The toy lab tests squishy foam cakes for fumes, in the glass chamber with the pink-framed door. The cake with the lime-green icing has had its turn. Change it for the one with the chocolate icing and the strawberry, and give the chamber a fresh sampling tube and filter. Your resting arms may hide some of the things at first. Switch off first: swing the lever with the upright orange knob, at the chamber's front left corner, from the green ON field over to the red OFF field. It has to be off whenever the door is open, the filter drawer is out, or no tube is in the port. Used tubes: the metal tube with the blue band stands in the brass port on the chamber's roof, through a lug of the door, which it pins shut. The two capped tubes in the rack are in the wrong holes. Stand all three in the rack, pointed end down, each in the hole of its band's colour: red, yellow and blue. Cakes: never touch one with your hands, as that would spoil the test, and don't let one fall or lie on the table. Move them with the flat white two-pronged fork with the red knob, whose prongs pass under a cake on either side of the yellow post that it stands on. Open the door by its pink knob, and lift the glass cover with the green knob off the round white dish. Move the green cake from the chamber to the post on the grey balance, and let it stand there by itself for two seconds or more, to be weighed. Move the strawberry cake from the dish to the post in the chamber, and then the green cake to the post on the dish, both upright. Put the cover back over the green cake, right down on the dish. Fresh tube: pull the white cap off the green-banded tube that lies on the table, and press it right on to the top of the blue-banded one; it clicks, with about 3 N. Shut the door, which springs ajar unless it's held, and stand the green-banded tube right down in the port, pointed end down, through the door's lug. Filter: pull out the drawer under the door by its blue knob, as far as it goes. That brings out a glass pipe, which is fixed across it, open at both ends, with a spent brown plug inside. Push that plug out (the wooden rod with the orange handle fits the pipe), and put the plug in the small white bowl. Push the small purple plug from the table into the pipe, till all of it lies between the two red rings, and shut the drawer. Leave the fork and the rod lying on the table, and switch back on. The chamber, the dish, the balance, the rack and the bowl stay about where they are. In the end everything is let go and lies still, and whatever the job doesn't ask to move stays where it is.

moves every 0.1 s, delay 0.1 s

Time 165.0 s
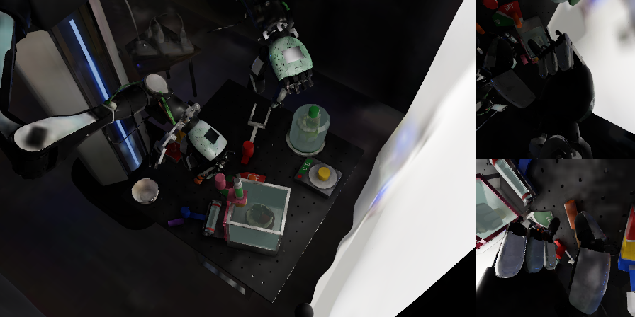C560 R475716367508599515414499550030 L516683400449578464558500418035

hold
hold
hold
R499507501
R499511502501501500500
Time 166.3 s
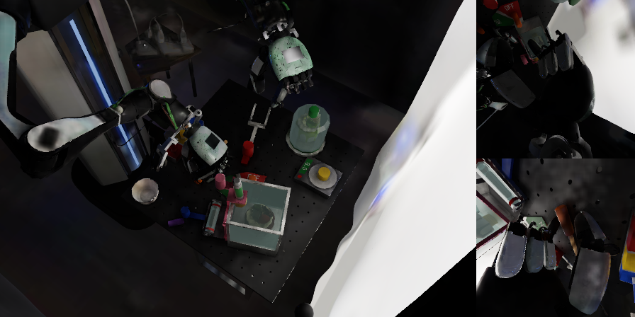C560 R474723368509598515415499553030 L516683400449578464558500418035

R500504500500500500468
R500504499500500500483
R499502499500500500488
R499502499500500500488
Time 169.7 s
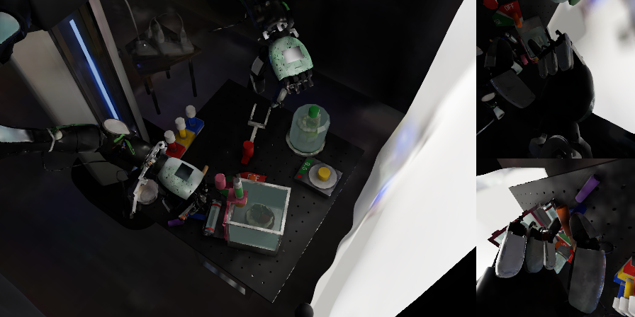C560 R467712337523596514409516538016 L516683400449578464558500418035

R498495467496500498490
R503497466497498496490
R504498461497497496490
R500497470496499498490
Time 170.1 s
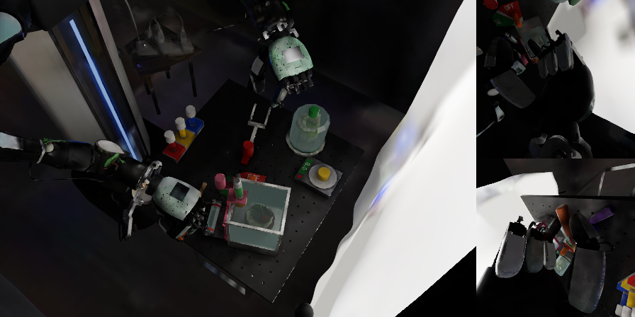C560 R467712325527595513409521536016 L516683400449578464558500418035

R500496468495499498490
R504497466498498497490
R504498459497498497490
R502497471496499498490
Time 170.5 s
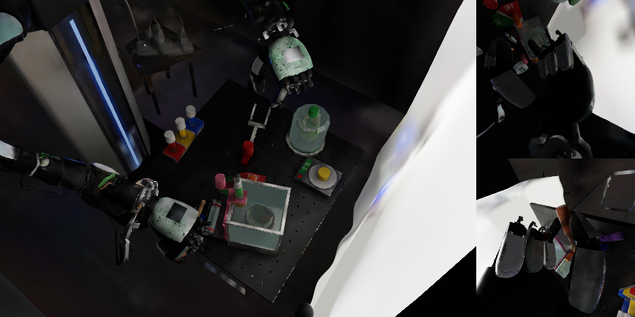C560 R468713313530595512409524534016 L516683400449578464558500418035

R503498471496499498490
R506499470498497496490
R506500464497497496490
R503498472496499498490
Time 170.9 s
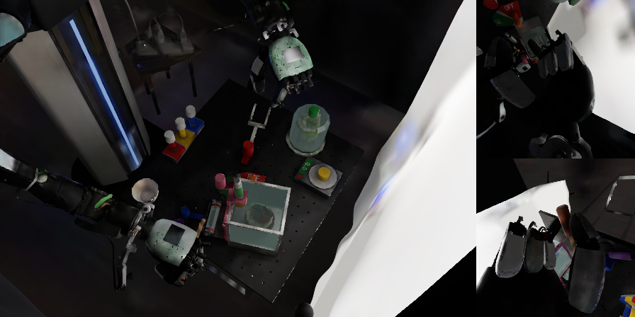C560 R468713302533594512409528531016 L516683400449578464558500418035

R505505480495498496490
R509511488497495494490
R509516493497494495490
R508515495498496496490
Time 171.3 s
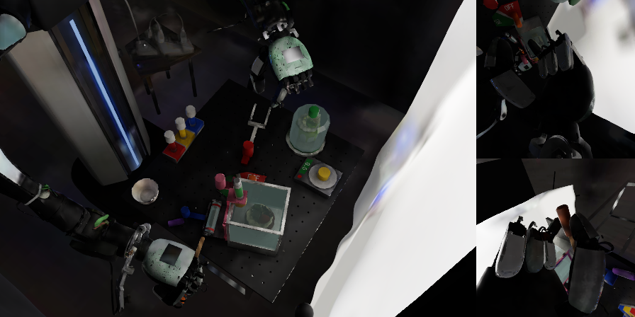C560 R469715292537593508410533527016 L516683400449578464558500418035

R508510496498497496490
R507507497498497496490
R506504503499498497490
R506502508
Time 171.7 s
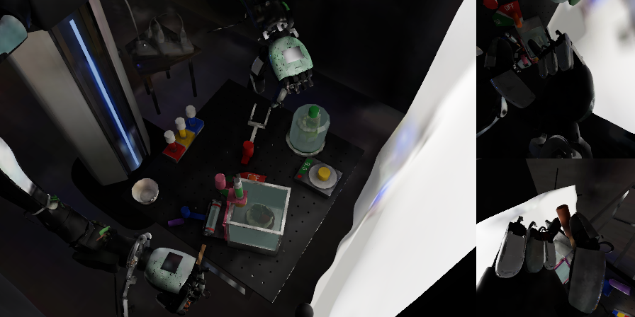C560 R470720289540592507410537523016 L516683400449578464558500418035

R506500512
R506499512
R506499512
R506498508
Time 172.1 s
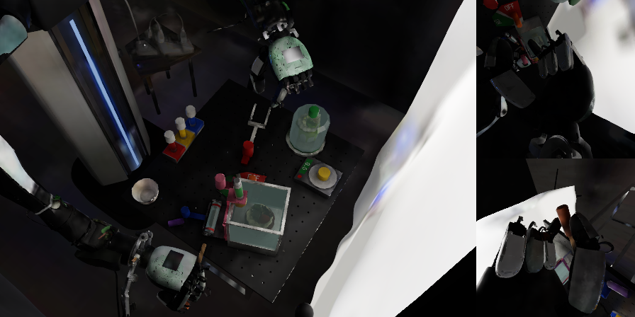C560 R471721291539592506410537523016 L516683400449578464558500418035

R505497506
R505497505
R504497504
R504496504
R504497504
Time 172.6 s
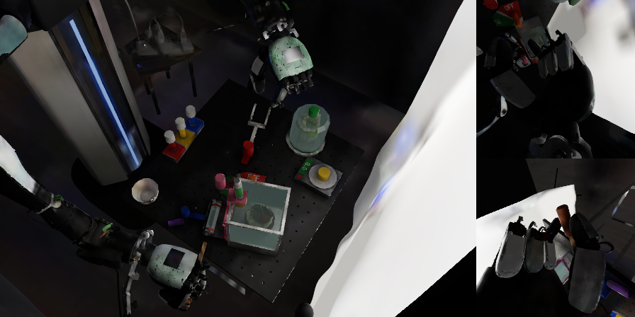C560 R471721292539592507410537523016 L516683400449578464558500418035

R503498503
R502498502
R501499501
hold
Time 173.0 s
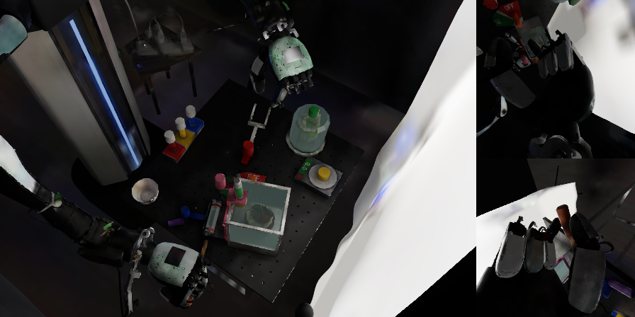C560 R472720293540591507410538522016 L516683400449578464558500418035

hold
hold
R502499504
R503498509500498500490
R503499512
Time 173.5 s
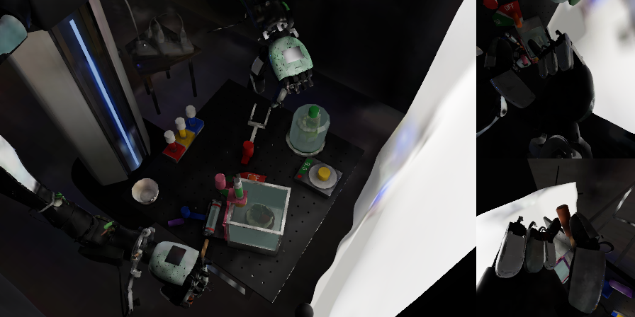C560 R473720294541591507410538522016 L516683400449578464558500418035

R502500511
R502499511
R503499513
R504499517
